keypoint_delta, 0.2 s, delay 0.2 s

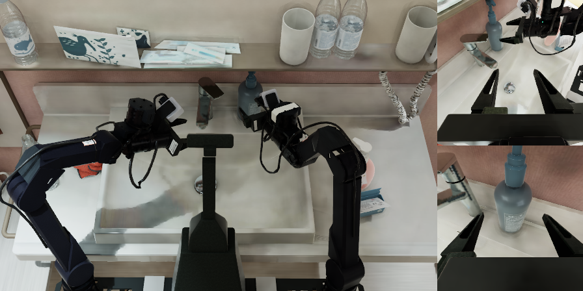R 114 1226 963, -36 28 89, 93 0 37, 100. L -74 1116 794, 72 47 51, 58 0 -81, 59. Camera 1404, 0 83 56, 100 0 0

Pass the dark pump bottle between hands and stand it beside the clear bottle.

R482520551495506496503506501 L500500500497500503503500496
